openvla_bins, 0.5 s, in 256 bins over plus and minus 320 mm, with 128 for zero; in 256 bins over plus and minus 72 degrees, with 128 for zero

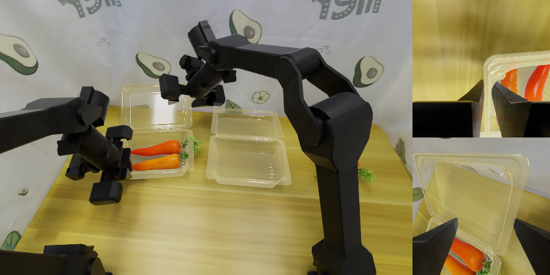R -70 -99 640, -54 33 77, 82 2 57, 71. L -196 93 557, 20 53 82, -4 -83 55, 6. Camera 530, 0 -64 -76

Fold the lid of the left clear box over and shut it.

132 127 118 140 120 110 152 128 128 128 128 128 128 0
